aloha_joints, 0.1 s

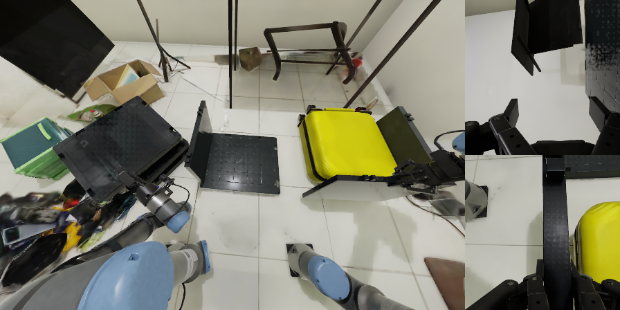R joints -125 -95 -84 -111 110 -125, 337 -613 333, -7 47 -88, 99 -4 -11, 26. L joints -73 -99 -151 81 124 99, 373 466 369, 61 78 16, 6 16 -99, 78. Camera 213 35 865, 42 0 -91, 0 -100 0
[-1.267, -1.720, -2.635, 1.413, 2.156, 1.720, 0.89, -2.175, -1.660, -1.471, -1.941, 1.928, -2.186, 0.30]

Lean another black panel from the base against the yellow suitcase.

[-1.267, -1.720, -2.635, 1.413, 2.156, 1.720, 0.90, -2.121, -1.759, -1.450, -1.846, 1.947, -2.133, 0.00]
